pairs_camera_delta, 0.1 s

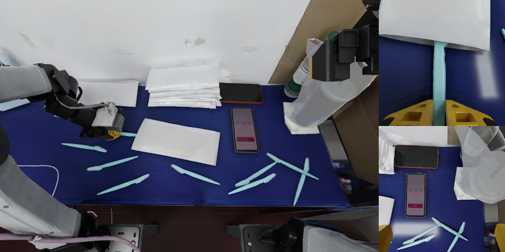R 274 -98 317, 0 -2 100, 100 -1 0, 94. L -226 19 578, 56 42 71, -11 89 -44, 9. Camera 541, -1 -45 -89

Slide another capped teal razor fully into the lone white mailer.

R: position x=+0 y=+0 z=+0 rotation rx=+0.1 ry=+0.0 rz=+0.0 | L: position x=+33 y=-1 z=+5 rotation rx=-0.8 ry=+2.7 rz=+1.9 grip=-9
